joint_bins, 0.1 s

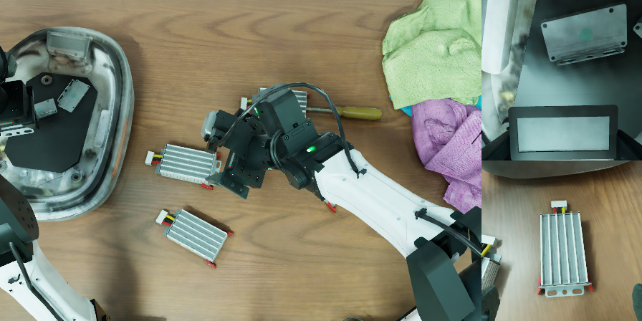R joints 35 99 61 -13 -27 -30, 317 58 117, 21 70 -69, 96 -28 2, 89. L joints 23 119 110 -82 1 15, 362 412 142, -1 -1 -100, 19 -98 1, 64. Camera 30 27 906, 33 -1 -94, 0 -100 1

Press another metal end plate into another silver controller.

128 124 132 120 128 128 255 128 130 138 118 128 128 166
